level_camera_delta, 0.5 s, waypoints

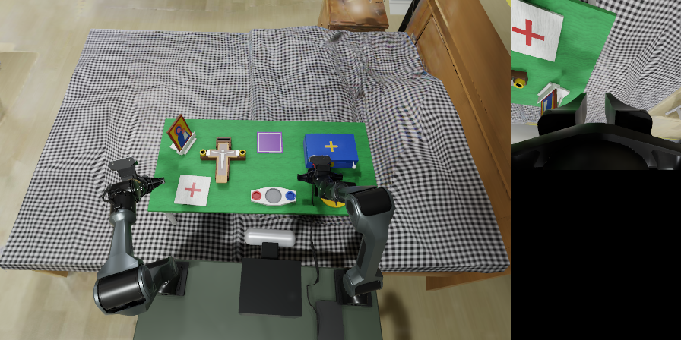R 255 1040 559, 0 71 71, -100 0 0, 34. L -356 887 418, -16 85 50, -96 0 -29, 21. Camera 1347, 1 88 47, 100 -2 0

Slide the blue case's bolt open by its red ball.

R500500500501500500484 L499500501500500500501
